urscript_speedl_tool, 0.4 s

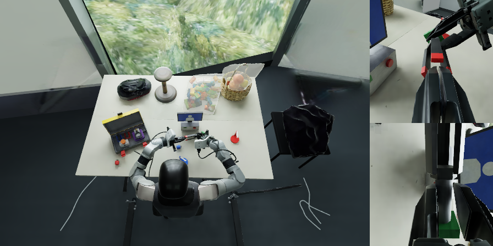R 72 1076 493, -59 54 60, -4 -76 65, 16. L -9 1053 465, 93 20 31, 34 -14 -93, 0. Camera 1193, 0 88 47, 100 0 0

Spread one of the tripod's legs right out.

speedl(in_tool([0.000, 0.001, 0.000, -0.01, 0.00, 0.00]), a=5) # right
rq_move(255) # right
speedl(in_tool([-0.034, -0.063, 0.080, -0.02, 0.00, 0.00]), a=5) # left
rq_move(255) # left
